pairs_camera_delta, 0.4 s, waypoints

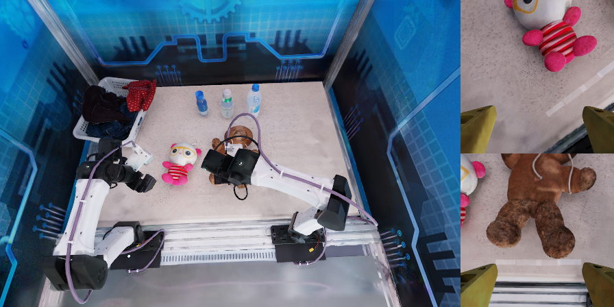R 13 73 849, -2 8 100, 100 -6 3, 81. L -317 79 880, 24 13 96, 82 50 -27, 82. Camera 978, -1 -46 -89

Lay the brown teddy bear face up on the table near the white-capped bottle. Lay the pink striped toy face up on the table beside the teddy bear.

done
